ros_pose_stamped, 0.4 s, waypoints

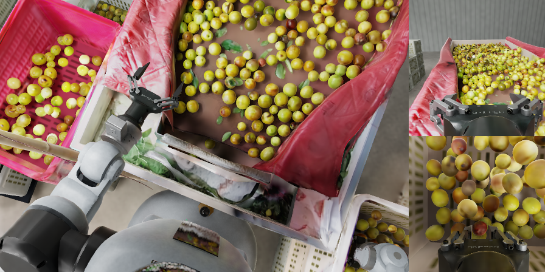R 180 -462 -129, 0 0 -100, -100 -10 0, 31. L 423 227 200, 96 -13 -25, -13 -99 0, 102. Camera 140 9 1160, 16 7 -98, 37 -93 0
right_pose: {position: {x: 0.1800, y: -0.4619, z: -0.1286}, orientation: {x: -0.741, y: 0.672, z: 0.000, w: 0.002}}
right_gripper: {position: 0.0311}
left_pose: {position: {x: 0.4233, y: 0.2267, z: 0.1997}, orientation: {x: 0.790, y: -0.051, z: 0.609, w: 0.041}}
left_gripper: {position: 0.1018}

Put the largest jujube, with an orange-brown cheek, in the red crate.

right_pose: {position: {x: 0.1787, y: -0.4618, z: -0.0826}, orientation: {x: -0.741, y: 0.672, z: 0.001, w: 0.002}}
right_gripper: {position: 0.0409}
